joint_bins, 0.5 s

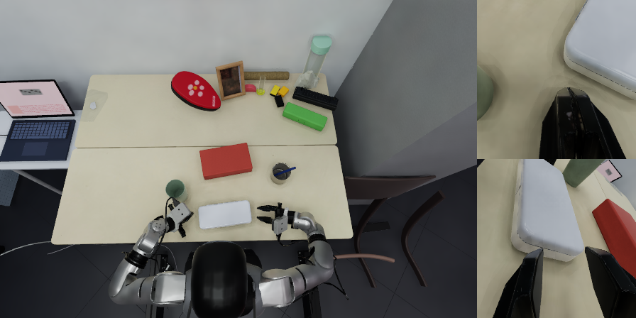R joints -22 -57 43 35 21 -69 44, 231 -122 52, 18 94 -29, 80 3 60, 34. L joints -2 60 -9 -29 -30 41 -34, 230 140 22, 43 -56 -71, -79 -61 0, 0. Camera 73 -30 1009, 36 -1 -93, 1 -100 1

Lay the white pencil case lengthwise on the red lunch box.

166 102 126 45 137 220 74 58 128 128 128 128 128 128 128 0
